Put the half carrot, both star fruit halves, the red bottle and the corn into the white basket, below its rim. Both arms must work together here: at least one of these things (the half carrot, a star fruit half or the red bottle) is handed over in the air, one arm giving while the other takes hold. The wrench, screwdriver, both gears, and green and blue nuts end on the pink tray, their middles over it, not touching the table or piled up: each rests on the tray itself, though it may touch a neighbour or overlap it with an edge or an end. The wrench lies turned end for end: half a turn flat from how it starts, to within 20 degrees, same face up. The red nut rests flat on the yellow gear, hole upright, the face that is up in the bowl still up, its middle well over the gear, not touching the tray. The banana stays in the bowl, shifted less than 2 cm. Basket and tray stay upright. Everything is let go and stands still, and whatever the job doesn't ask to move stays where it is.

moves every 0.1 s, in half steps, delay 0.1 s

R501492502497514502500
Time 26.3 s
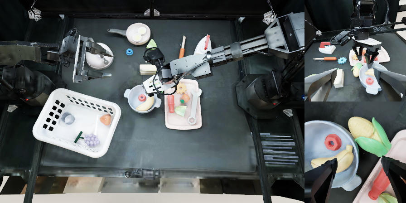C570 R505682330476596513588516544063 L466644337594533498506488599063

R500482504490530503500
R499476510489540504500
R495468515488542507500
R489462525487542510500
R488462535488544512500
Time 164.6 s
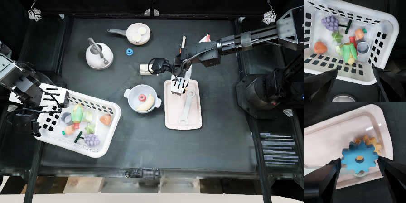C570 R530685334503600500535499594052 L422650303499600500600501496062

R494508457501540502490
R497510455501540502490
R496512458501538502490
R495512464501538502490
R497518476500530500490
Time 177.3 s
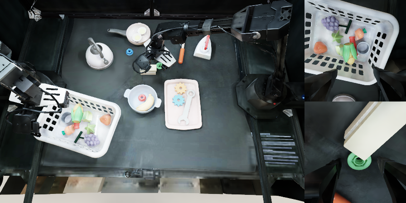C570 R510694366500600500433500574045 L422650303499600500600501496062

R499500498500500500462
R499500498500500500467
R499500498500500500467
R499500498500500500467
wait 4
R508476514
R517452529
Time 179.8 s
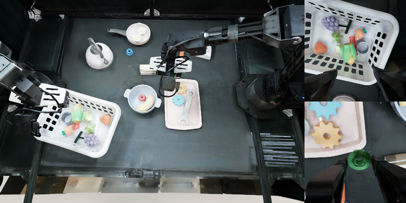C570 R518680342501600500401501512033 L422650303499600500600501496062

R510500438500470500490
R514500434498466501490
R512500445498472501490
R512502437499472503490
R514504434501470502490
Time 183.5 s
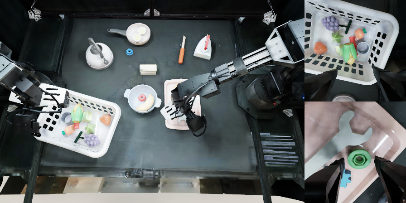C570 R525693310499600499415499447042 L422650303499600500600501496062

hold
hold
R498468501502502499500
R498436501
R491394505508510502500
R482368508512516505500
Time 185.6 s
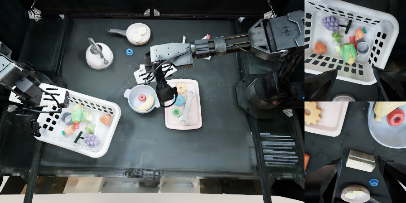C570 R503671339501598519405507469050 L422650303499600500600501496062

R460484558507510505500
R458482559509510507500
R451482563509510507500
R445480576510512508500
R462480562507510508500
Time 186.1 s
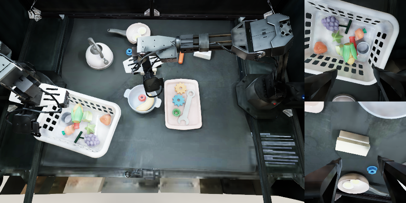C570 R494671351501597525403507475050 L422650303499600500600501496062

R461480560507510508500
R454478564508510509500
R447478575510512508500
R462476562507510508500
R463480563507510508500
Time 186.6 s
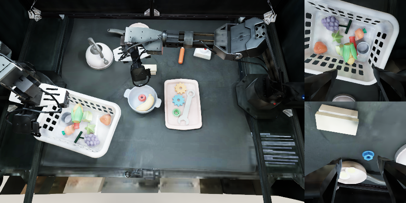C570 R485671363501596529402506481050 L422650303499600500600501496062

R455482566508510509500
R450486576510512508500
R465480560507510508500
R479500547510512508500
R484514535511512510500
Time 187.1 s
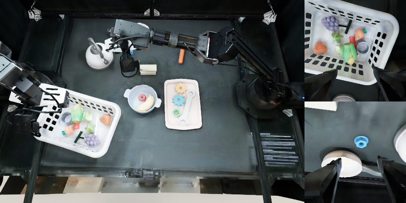C570 R477674375501594534401506488050 L422650303499600500600501496062

R482520529512512512500
R486518527511510510500
R492508521507508508500
R497506518503504505500
R498502517503504505500
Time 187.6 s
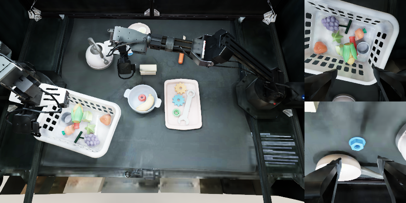C570 R474681379500592539400502493050 L422650303499600500600501496062

R499500519503504505500
R500498521503504505500
R500498521
R500496521
R500498521
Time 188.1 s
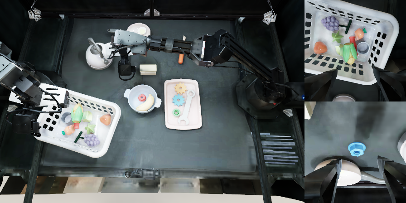C570 R473685379499592539400502493050 L422650303499600500600501496062

R501492518
R503486517
R502482515
R500478516
R500476516502504503500
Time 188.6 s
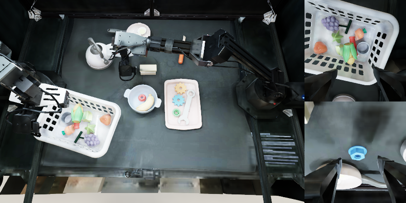C570 R474687380499592539400502493050 L422650303499600500600501496062

R500476516502504503500
R497474515501504506500
R496470516502504508500
R496470516502504508500
R496470514501502506500
R496470514501502506500
R496470514502504508500
R495470515502504508500
R497470515501502506500
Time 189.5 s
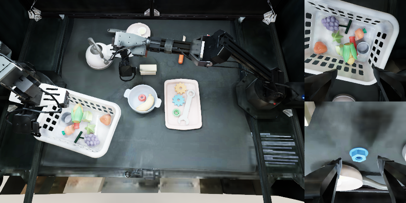C570 R474688380500592539400503494050 L422650303499600500600501496062

R497470515501502506500
R497470515501504506500
R496470514503504505500
R496470514504502507500
R494470513502502508500
R495470512502502508500
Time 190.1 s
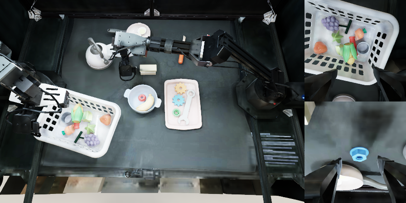C570 R474688380501592539400503494050 L422650303499600500600501496062

R497466511501504506500
R497468511501502506500
R495466512501502506500
R494466513502502508500
R494466513502502508500
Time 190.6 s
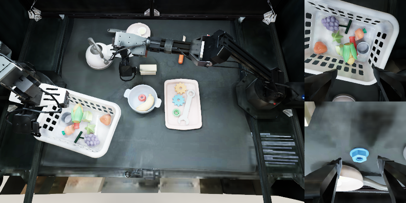C570 R474689380501592539400504494050 L422650303499600500600501496062

R494466513502502508500
R494478522502502508500
R495488531502502508500
R499494533501504506500
R502500531
R501498525
R497496523
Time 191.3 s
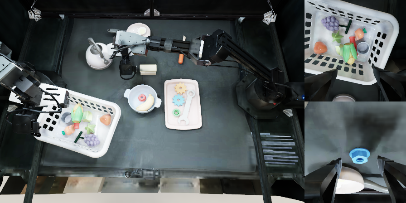C570 R474691383500592539400503495050 L422650303499600500600501496062

R495490519503502505500
R498490520503502505500
R496490521501502506500
R499492522
R499490519
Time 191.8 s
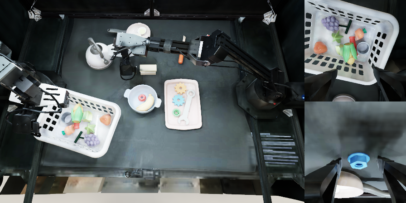C570 R474694384499592539400502494050 L422650303499600500600501496062

R501488518
R503486517
R503486517
R503486517
R503486517
R503486517
R503486517
R503486517
R503486517
R503486517
R503486517
R503484521
R504480526
R504484526
R503486528
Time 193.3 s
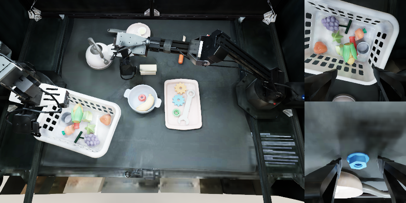C570 R473694385499592539400502493050 L422650303499600500600501496062

R504490526
R504494523
R504494523
R506494522
R506494522
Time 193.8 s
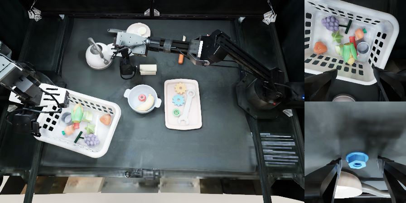C570 R473694385498592540400501493050 L422650303499600500600501496062

R508494521
R508494521
R507494519
R507492519
R507492519
R505492520501504502460
R505492520501504502460
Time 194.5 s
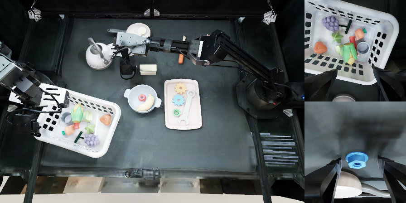C570 R473694385498592540400501493044 L422650303499600500600501496062

R507494519501504502462
R507492519501506502471
R507492519501506502471
R506492518499504503471
R506492518
R507494519
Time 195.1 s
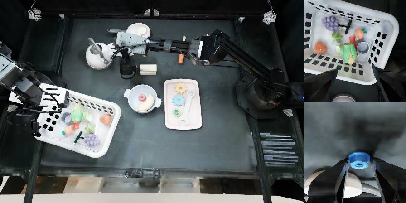C570 R473694386498592540400501493029 L422650303499600500600501496062

R507494519
R507492519
R507492519
R507492519
R507492519
R507492519
R508462509500502500490
R509434499498500501490
R509410495496488500490
R502388496495476503490
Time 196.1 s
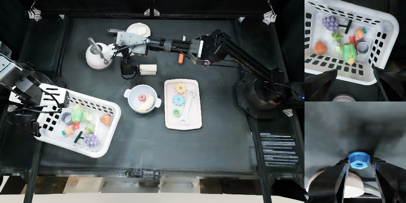C570 R475693385500592538400504491029 L422650303499600500600501496062

R517398481493470504490
R535418465493470504490
R531436470497478506490
R536450463497478506490
R542462450499478505490
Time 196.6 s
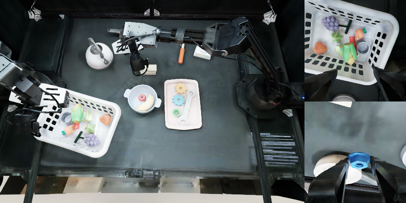C570 R480682379495594532405505470029 L422650303499600500600501496062

R546464440497476506490
R546466436497474506490
R549470437496472505490
R547472442498474504490
R548474444499474505490
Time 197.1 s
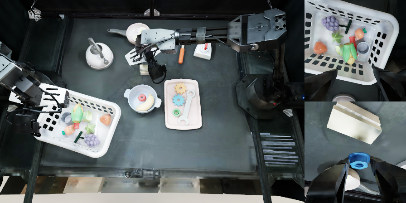C570 R492680365489596527412504452029 L422650303499600500600501496062

R549476441499472505490
R546480440496472505490
R546482440496472505490
R548482439499472505490
R549484441499474505490
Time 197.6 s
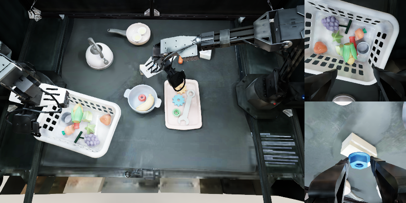C570 R503678352484596522425502434029 L422650303499600500600501496062

R548486439499474505490
R550488438499472505490
R550490443499472505490
R549490441499472505490
R551492440499474505490
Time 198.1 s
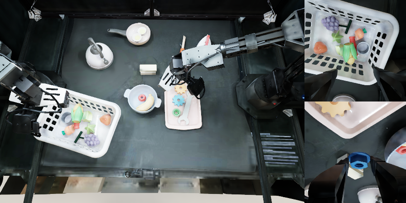C570 R515677339477596516441500419029 L422650303499600500600501496062

R549494441500474504490
R548494439500472504490
R550496438500472504490
R549496441500474504490
R549498441500474504490
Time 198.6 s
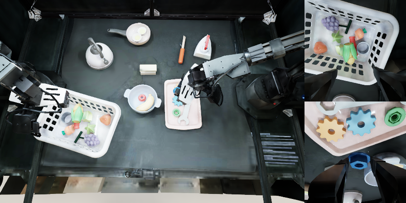C570 R526676325472595511459498409029 L422650303499600500600501496062

R552500439500474504490
R551500440501474506490
R551506440503472505490
R551512440503472505490
R546514448503474505490
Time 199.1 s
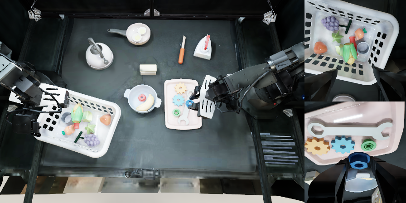C570 R538676312466594505479498402029 L422650303499600500600501496062

R532530463503472505490
R521546476504470507490
R510538489503478505490
R504538495504486502490
R502540499503490501490
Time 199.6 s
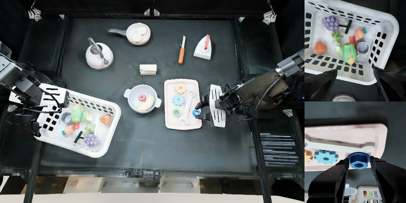C570 R544682305461592499498499400029 L422650303499600500600501496062

R500540500502492499490
R501536502
R502530503502496499490
R500524504
R499520503
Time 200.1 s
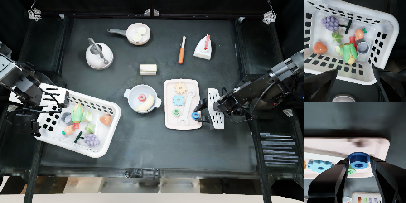C570 R544688304460592498505500400029 L422650303499600500600501496062

R500522504
R501522506
R500522504
R500516504
R501510506
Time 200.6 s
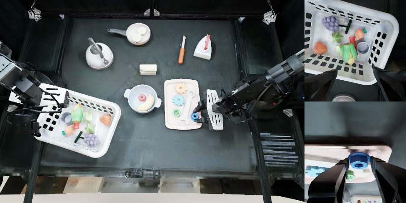C570 R544692304460592498505500400029 L422650303499600500600501496062

R501506506
R503508505
R501506506
R501506506
R503506505
R503506505
R501506506
R500506504
R500506504
R500506504
R500506504
R500506504
R500504504
R499502503
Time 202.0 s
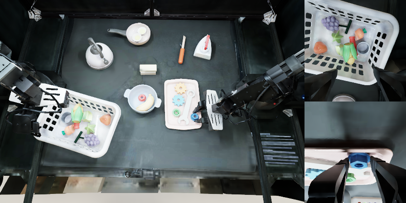C570 R544693304461592498505500400029 L422650303499600500600501496062

hold
hold
hold
R498500501500500500514
R498498501498500501509
R501500502500500500507
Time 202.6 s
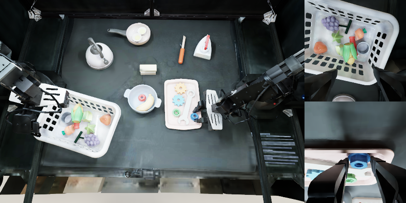C570 R544693305461592498504500400034 L422650303499600500600501496062

hold
hold
hold
R511474498500502500500
R520448498
R516444500494516497500
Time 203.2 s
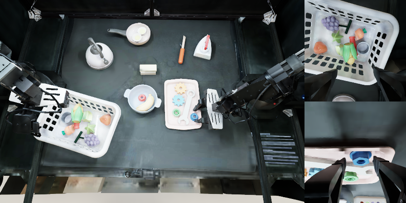C570 R545691305461592499502500400038 L422650303499600500600501496062

R509452499487526494500
R494462510484534493500
R488468523482540492500
R482474548483542491500
R480476565484542493500
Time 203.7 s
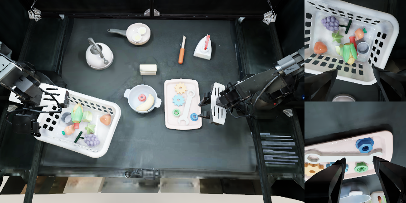C570 R547683309467594499480492402038 L422650303499600500600501496062

R478482573484542493500
R479484575484542493500
R479486570486542492500
R479488568486542492500
R480490565489542493500
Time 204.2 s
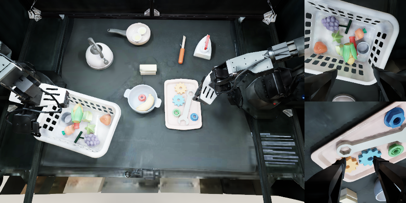C570 R544681325474596499449485415038 L422650303499600500600501496062

R478490566489544493500
R481490567489544493500
R480490569489544493500
R479488568490544492500
R479488568491546493500
